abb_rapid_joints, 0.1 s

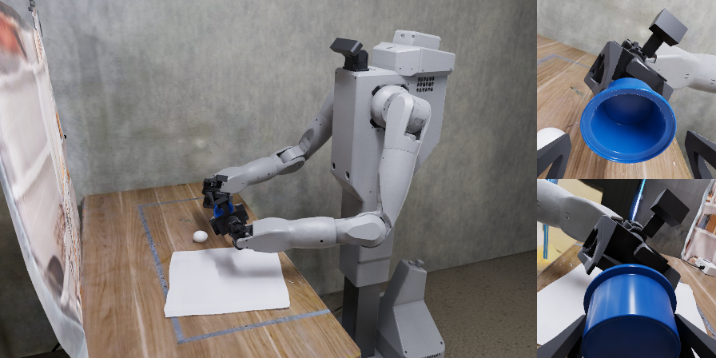R joints -23 -29 28 73 -30 21 74, 599 -82 156, -1 100 -1, 97 1 26, 66. L joints 21 16 -24 -73 29 17 71, 601 -26 155, 1 -100 0, -93 -1 36, 89. Torso joints -186. Base. Head 0 50. Camera 994 1610 904, -31 -89 -34, -95 33 0
T_ROB_R: MoveAbsJ [-23.0,-28.8,28.2,72.9,-30.3,20.8,74.4], vmax, fine, tool0;
T_ROB_R: g_MoveTo 65.8;
T_ROB_L: MoveAbsJ [21.4,15.9,-24.4,-73.3,28.7,17.4,71.3], vmax, fine, tool0;
T_ROB_L: g_MoveTo 89.2;
Set_torso [-186.5];
Set_base [0.0,0.0,0.0];
Set_head [0.0,50.3];

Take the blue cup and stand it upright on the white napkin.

T_ROB_R: g_MoveTo 54.0;
T_ROB_L: MoveAbsJ [21.4,15.5,-24.6,-73.3,28.6,17.6,70.9], vmax, fine, tool0;
